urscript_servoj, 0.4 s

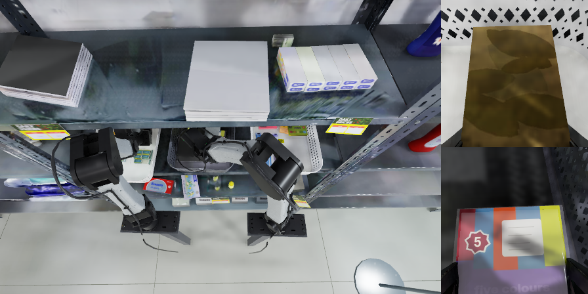R joints 51 104 57 -17 35 47, 320 7 435, 68 -9 -73, -9 -99 3, 77. L joints 20 100 33 22 14 13, 377 322 397, 73 0 -68, 0 -100 0, 52. Camera -125 -44 1241, 46 3 -89, 3 -100 -2
servoj([0.8865, 1.8067, 0.9923, -0.3013, 0.6181, 0.8200]) # right
rq_move(54) # right
servoj([0.3417, 1.7366, 0.5769, 0.3871, 0.2440, 0.2344]) # left
rq_move(120) # left

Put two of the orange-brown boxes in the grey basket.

servoj([0.8516, 1.8636, 1.0042, -0.2447, 0.5749, 0.8120]) # right
rq_move(162) # right
rq_move(227) # left
